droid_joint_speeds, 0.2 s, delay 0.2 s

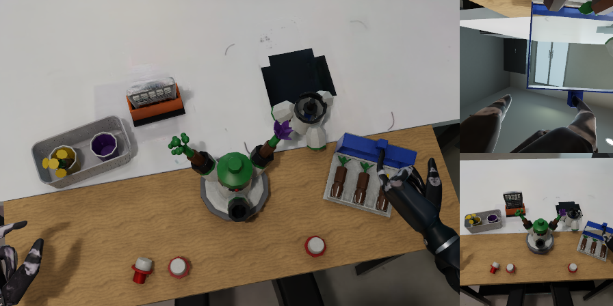R joints -7 -55 26 -25 -131 -2 6, 443 -307 125, 92 -39 -9, 39 92 -7, 76, tips 1 79 171, 1 167 178, -12 94 122, -29 102 125, -46 105 121. L joints -8 12 45 -27 2 22 -41, 382 344 216, 60 -80 -4, 75 54 38, 28, tips -2 106 158, -3 159 162, 11 110 106, 31 106 108, 49 108 108. Camera 181 63 1005, 34 -5 -94, -15 -99 0

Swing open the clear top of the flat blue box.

[-0.12, 0.07, 0.01, 0.33, -0.10, 0.15, -0.18, 0.13, 0.000, 0.000, 0.000, 0.000, 0.000, 0.000, 0.000, 0.000, 0.000, 0.000, 0.000, 0.000, 0.000, 0.000, 0.000, 0.00, 0.00, 0.00, 0.00, 0.00, 0.00, 0.00, 0.63, 0.000, 0.000, 0.000, 0.000, 0.000, 0.000, 0.000, 0.000, 0.000, 0.000, 0.000, 0.000, 0.000, 0.000, 0.000]
